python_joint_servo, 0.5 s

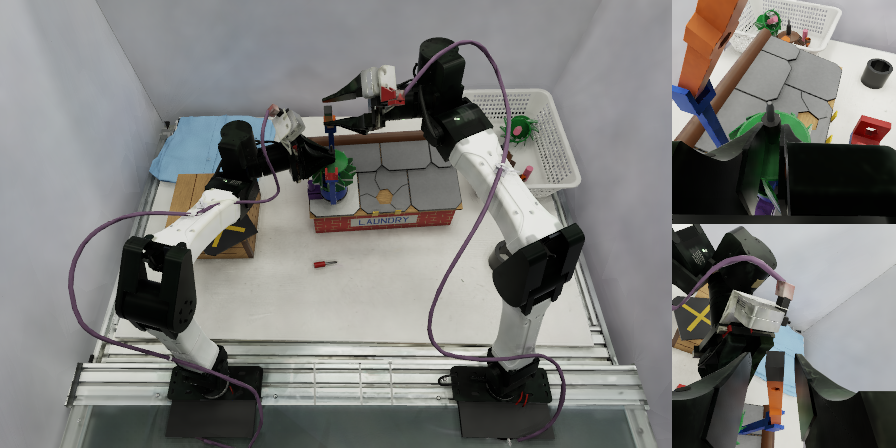R joints 27 108 117 -12 -67 -39, 385 43 430, -5 100 -3, 81 5 58, 37. L joints -14 96 67 25 54 3, 417 57 275, 37 -93 -4, -93 -37 0, 15. Camera -157 10 958, 51 3 -86, 1 -100 -4
right.servo_j([0.463, 1.893, 2.035, -0.204, -1.170, -0.681])
right.gripper.move(0.037)
left.servo_j([-0.250, 1.679, 1.177, 0.442, 0.941, 0.047])
left.gripper.move(0.015)

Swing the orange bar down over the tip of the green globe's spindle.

right.servo_j([0.469, 1.909, 2.038, -0.183, -1.147, -0.661])
right.gripper.move(0.033)
left.gripper.move(0.000)
